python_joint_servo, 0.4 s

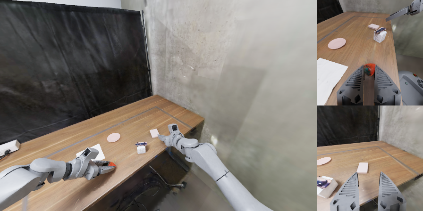R joints -43 -15 -26 -105 22 -44 -11, 662 -18 80, 80 30 -51, 35 -93 0, 82. L joints 81 56 -12 -113 -32 35 -30, 465 312 23, 54 -40 -74, -59 -81 0, 39. Base. Camera 51 26 679, 86 0 -51, -1 -100 0
right.servo_j([-0.754, -0.254, -0.453, -1.827, 0.392, -0.775, -0.200])
right.gripper.move(0.082)
left.servo_j([1.410, 0.978, -0.212, -1.968, -0.567, 0.616, -0.516])
left.gripper.move(0.039)
base.move(0.000, 0.000, 0.000)

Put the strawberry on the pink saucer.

right.gripper.move(0.084)
left.servo_j([1.410, 0.980, -0.220, -1.973, -0.567, 0.626, -0.516])
left.gripper.move(0.032)
base.move(0.000, 0.000, -0.001)
